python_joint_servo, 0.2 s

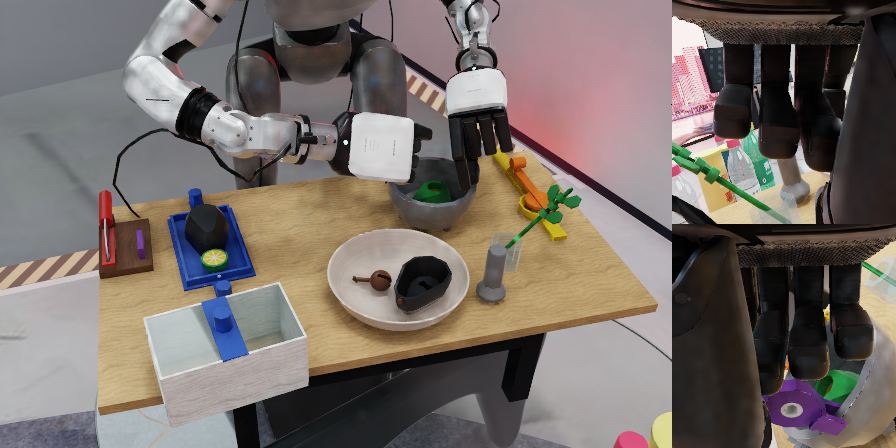R joints -55 -59 37 -14 1 -22 32, 79 61 305, -80 39 -47, 40 91 7, 16, tips 5 98 210, -9 159 198, -14 78 131, -32 79 122, -51 87 115. L joints 13 19 12 -22 92 -17 44, 155 157 263, 23 -30 -93, -73 57 -37, 31, tips -56 -94 195, -71 -171 185, -50 -79 119, -66 -78 108, -83 -83 96. Camera 949 -281 874, -76 22 -62, 28 96 0
right.servo_j([-0.953, -1.035, 0.640, -0.241, 0.018, -0.384, 0.559])
right.gripper.move(0.016)
right.move_thumb(0.005, 0.098, 0.210)
right.move_index(-0.009, 0.159, 0.198)
right.move_middle(-0.014, 0.078, 0.131)
right.move_ring(-0.032, 0.079, 0.122)
right.move_little(-0.051, 0.087, 0.115)
left.servo_j([0.223, 0.324, 0.206, -0.391, 1.603, -0.299, 0.775])
left.gripper.move(0.031)
left.move_thumb(-0.056, -0.094, 0.195)
left.move_index(-0.071, -0.171, 0.185)
left.move_middle(-0.050, -0.079, 0.119)
left.move_ring(-0.066, -0.078, 0.108)
left.move_little(-0.083, -0.083, 0.096)

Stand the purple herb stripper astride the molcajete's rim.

right.servo_j([-0.951, -1.045, 0.628, -0.249, 0.018, -0.362, 0.546])
right.gripper.move(0.000)
right.move_index(-0.009, 0.158, 0.198)
left.servo_j([0.223, 0.324, 0.206, -0.392, 1.603, -0.299, 0.773])
left.gripper.move(0.034)
